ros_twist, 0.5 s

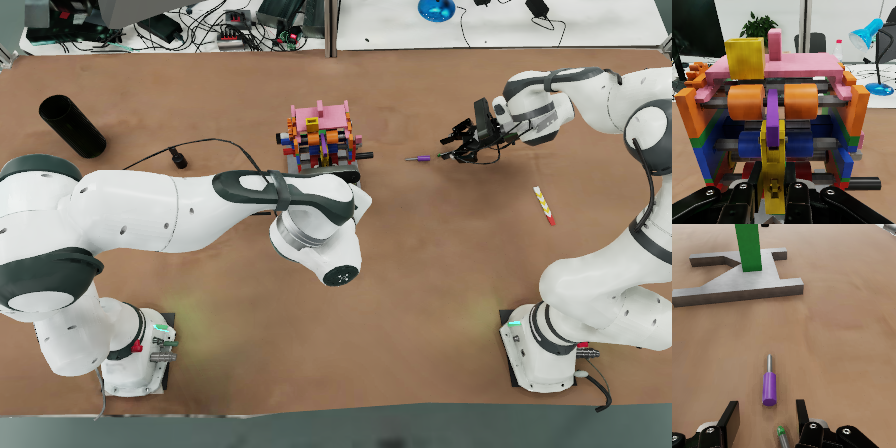R 540 -334 61, 3 80 -61, 100 -4 0, 50. L 362 26 281, 93 9 -36, 9 -100 -1, 17. Camera -177 3 1172, 39 0 -92, -1 -100 0

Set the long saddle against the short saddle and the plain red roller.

right_twist: {linear: {x: 0.000, y: 0.000, z: 0.000}, angular: {x: 0.00, y: 0.00, z: 0.00}}
right_gripper: {position: 0.050}
left_twist: {linear: {x: 0.003, y: 0.000, z: -0.013}, angular: {x: 0.00, y: -0.07, z: 0.00}}
left_gripper: {position: 0.000}
